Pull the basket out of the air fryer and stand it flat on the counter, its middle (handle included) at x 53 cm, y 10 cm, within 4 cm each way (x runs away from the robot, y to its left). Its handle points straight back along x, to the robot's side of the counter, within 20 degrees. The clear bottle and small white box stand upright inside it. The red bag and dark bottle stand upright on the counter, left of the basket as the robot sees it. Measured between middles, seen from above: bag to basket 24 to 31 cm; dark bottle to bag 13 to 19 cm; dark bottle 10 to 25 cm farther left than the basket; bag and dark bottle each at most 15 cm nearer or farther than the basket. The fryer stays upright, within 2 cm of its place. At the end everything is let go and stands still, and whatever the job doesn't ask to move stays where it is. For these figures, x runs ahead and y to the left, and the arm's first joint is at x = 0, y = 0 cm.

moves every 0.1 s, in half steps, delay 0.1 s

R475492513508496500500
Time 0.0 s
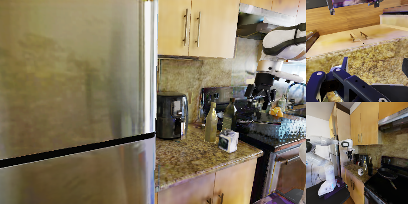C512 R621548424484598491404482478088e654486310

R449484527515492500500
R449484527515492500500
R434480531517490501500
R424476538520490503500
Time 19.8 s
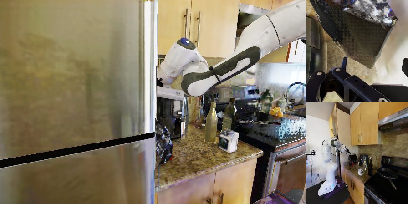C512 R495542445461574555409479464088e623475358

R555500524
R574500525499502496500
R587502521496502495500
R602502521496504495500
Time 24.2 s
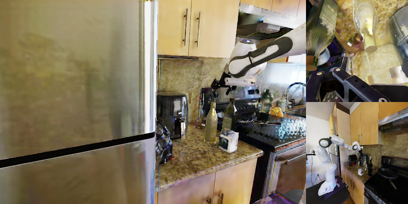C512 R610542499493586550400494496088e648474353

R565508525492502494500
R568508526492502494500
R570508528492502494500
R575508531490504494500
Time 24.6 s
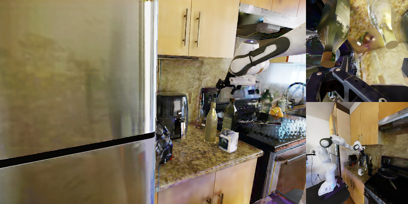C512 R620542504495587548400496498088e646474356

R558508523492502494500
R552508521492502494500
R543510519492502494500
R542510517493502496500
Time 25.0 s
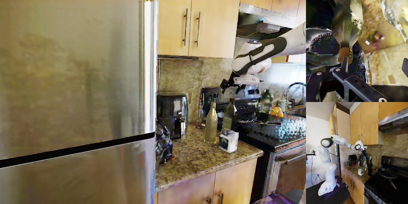C512 R629542508498588547400497501088e645474359

R540508516493502496500
R534508511493500496500
R529506506493500496500
R524506504493500498500
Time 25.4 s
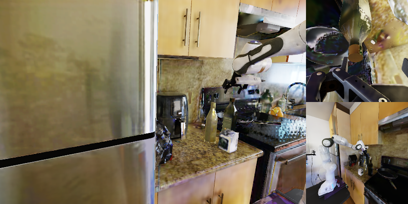C512 R634543510500588547400499502088e643474361

R524508504493500498500
R524508504493500498500
R526508503493500498500
R521508500493500498500
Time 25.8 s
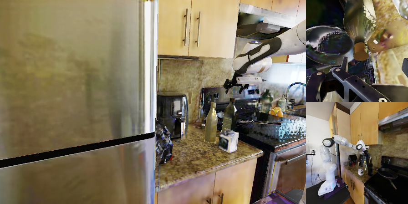C512 R636543512501589546400499503088e642474362

R514508498493498498500
R509506495494498500500
R507506494494498500500
R507506494
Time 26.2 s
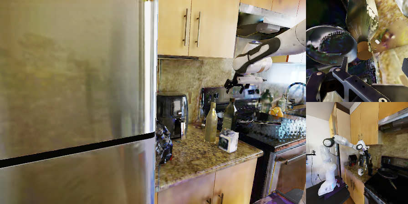C512 R637543512501589546400499503088e642475363

R507508494
R505506495
R501504498
hold
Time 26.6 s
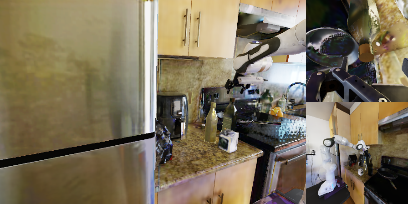C512 R639543512501590544400500502088e641475363

hold
hold
hold
hold
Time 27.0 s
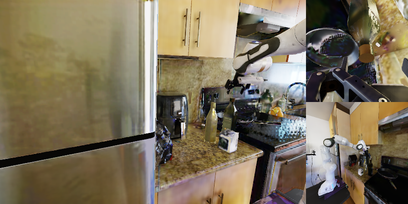C512 R638544512501590543400500502088e641475364

hold
hold
hold
R505518511
R509536524
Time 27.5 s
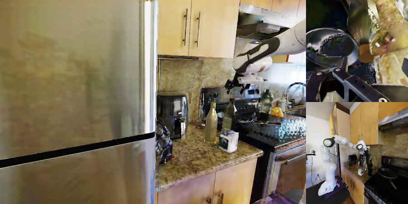C512 R638544512500590543400499502088e641475365

R515558537502500499492
R516566549503500497492
R513554546505502495494
R510548541505502495500
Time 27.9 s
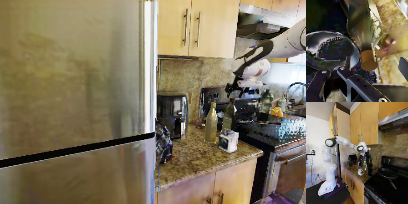C512 R640552515499591542400498502080e637476369

R507540538505500496500
R508528529
R512516520503500497488
R512506513503502497488
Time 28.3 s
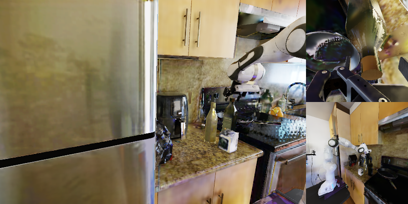C512 R639558519500591542400499502078e633477374

R511500509504502499490
R510498507
R510500507
R510502506
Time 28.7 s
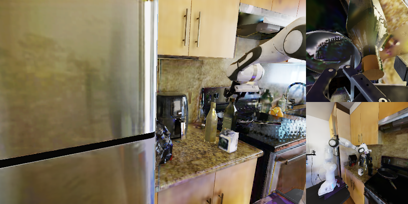C512 R640557519500590543400499502068e632477375

R507502504
R502504501
hold
R496502499
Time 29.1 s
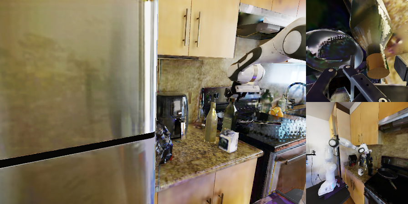C512 R641557520501590543400500503068e632477375

R495502497500500500482
R497500497500500500483
R499500498500500500485
R501500498500500500495
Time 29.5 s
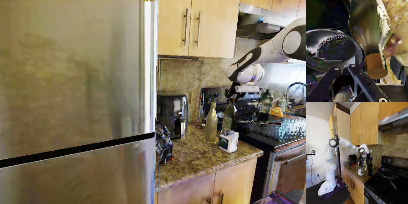C512 R640557520501590544400500502050e632477375

hold
hold
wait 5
R499500498500500500460
R499500498500500500460
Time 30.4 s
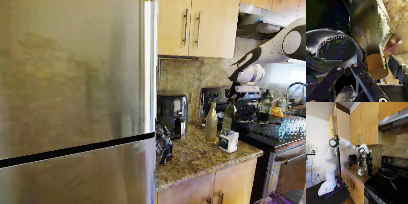C512 R641558520501590544400500502048e632477375

R499500498500500500460
R499498498500500500463
R499500498500500500468
R499500498500500500468
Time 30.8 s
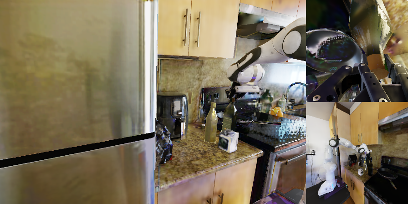C512 R641558520501590544400500502032e632477375

R499500498500500500468
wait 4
R499486498
R499474498
R499460498
R499448498
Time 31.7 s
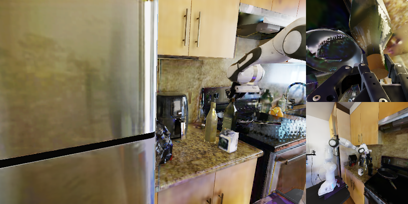C512 R641558520501590543400501502032e632477375

R500448500
R499448504
R500448508
R499448511
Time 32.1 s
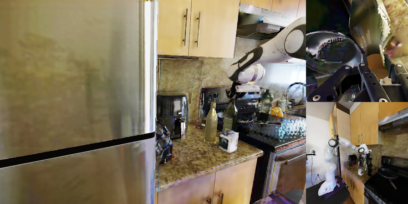C512 R641558519502591542400501501032e632477374

R499448511505502503490
R499448511505502503490
R499450513505502503490
R498458513
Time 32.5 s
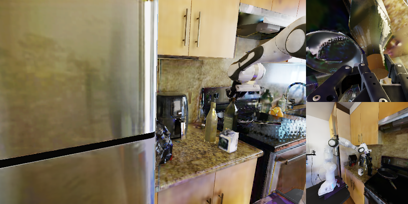C512 R641555519501591542400500502032e633477373

R499472511
R500490506
R499504502
R498510501
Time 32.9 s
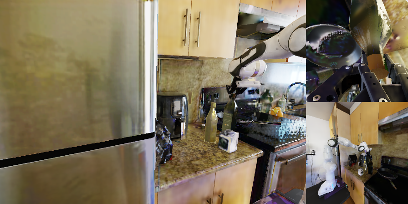C512 R641550520500590544400499502032e634477373

R499510502
R499508502
R499508504
R499506502
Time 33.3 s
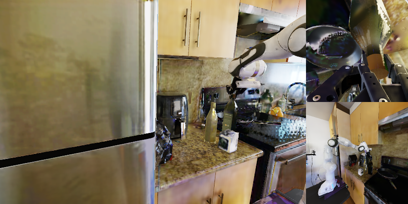C512 R641551520501590543400500502032e634477373

R499502504
R501500504
hold
R501498504
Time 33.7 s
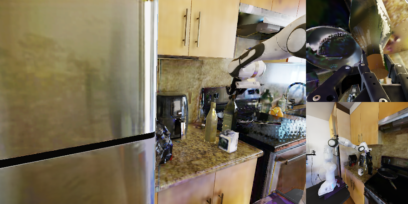C512 R640551520501590543400500502032e634477373

R501498504
R506496484502496499490
R511496466502492499490
R517498435502486501490
R524498408501482502490
R519498407501482504490
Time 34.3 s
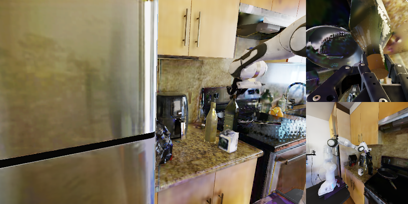C512 R643551516502590543400503499032e637476369

R518496397500478506490
R515494392502476506490
R513494384502472506490
R504494405501476504490
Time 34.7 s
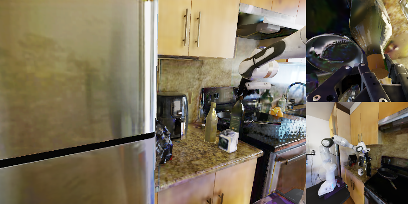C512 R648551504498590543400502493032e646475359

R503494399501474504490
R501494396501472502490
R503494387501470502490
R499492402501474502490
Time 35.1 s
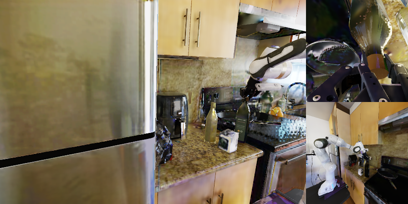C512 R650551493494590543401501485032e655476347

R495492395501472502490
R490490391501470502490
R487490383500468500490
R484490401500472500490
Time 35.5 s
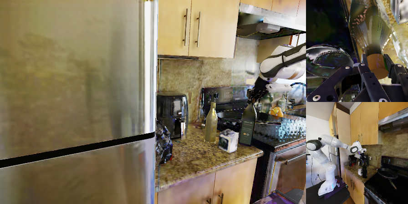C512 R652551481489590542403500475032e662479335

R477490398502470499490
R468490395502468499490
R462490388502466499490
R467490405502472499490
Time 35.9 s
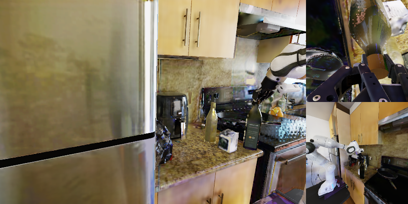C512 R651551469484590540406499465032e667484323

R457490406502470499490
R448490407504468499490
R439490401504466499490
R448492421504472499490
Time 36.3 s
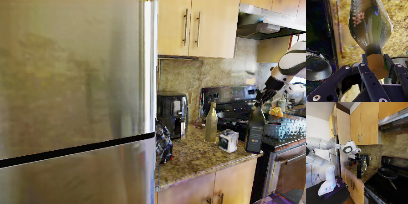C512 R645550458479590538411499454032e671491314

R441492423504472499490
R433492426504470499490
R420492423501468498490
R431492434501474498490
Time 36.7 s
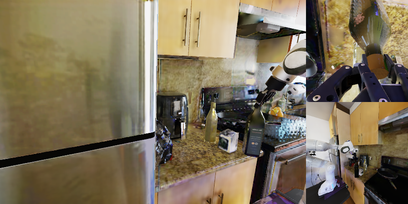C512 R638549450476590536416500445032e674497307

R420492440502474499490
R411492442501472502490
R396490440501470504490
R411490450499474504490
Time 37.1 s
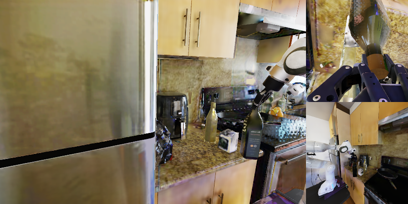C512 R629549443474590534422501438032e676500304

R407490452499474504490
R405492452499474502490
R396492450499472502490
R415492458499476502490
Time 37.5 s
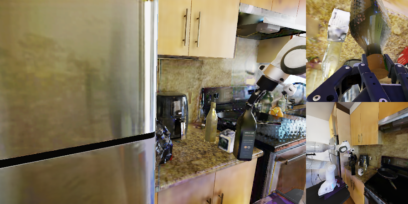C512 R617548439470590532428501430032e678502305

R411494459499476502490
R407494460499476502490
R397494459499476502490
R413494464499480502490
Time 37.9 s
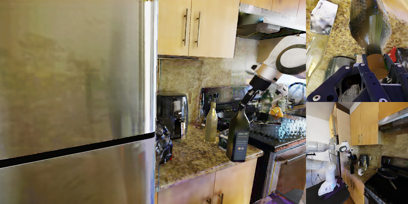C512 R606548435468590529436501423032e681501308

R408496470499480502490
R404498475499480502490
R393498476499480502490
R410498482499484502490
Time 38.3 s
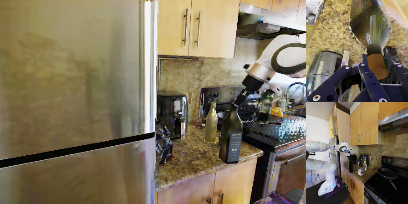C512 R594548431465590526444501417032e683500312

R406500483497482503490
R404498486497482503490
R394498486499480502490
R412494490498482501490
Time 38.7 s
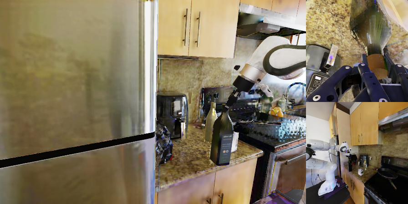C512 R582549428462590523451501413032e682496319

R407494493498482501490
R403492496498480501490
R395494497498478501490
R412494496498482501490
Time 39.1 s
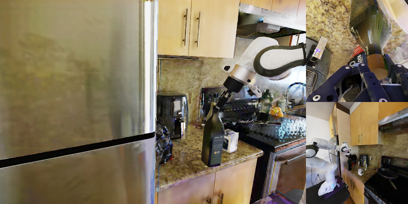C512 R570550427460590520457501410032e680490327

R406496500498480501490
R402498501498478501490
R394498501498476501490
R413498502498480501490
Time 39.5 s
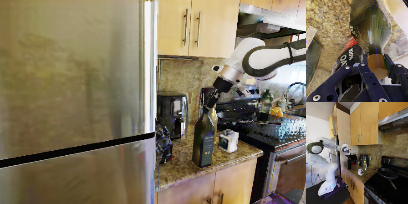C512 R558550427459590516465501406032e675485336

R407498504498478501490
R405500504498476501490
R397500502498474501490
R418500505498480501490
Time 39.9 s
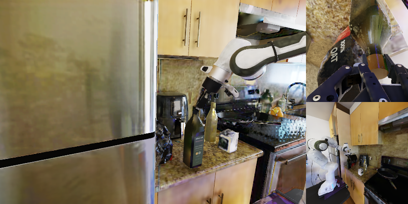C512 R546551426458590512473501404032e667480343

R414500504498480501490
R414500504498480501490
R426500504499482502490
R431506507499484502490
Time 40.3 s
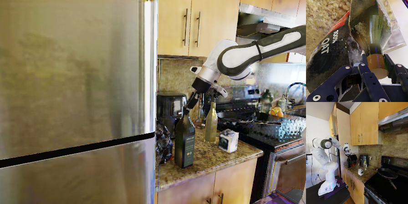C512 R536552427458590509480501402032e659477350

R438510509499486502490
R452510507499488502490
R462512511499490502490
R468512511499492502490
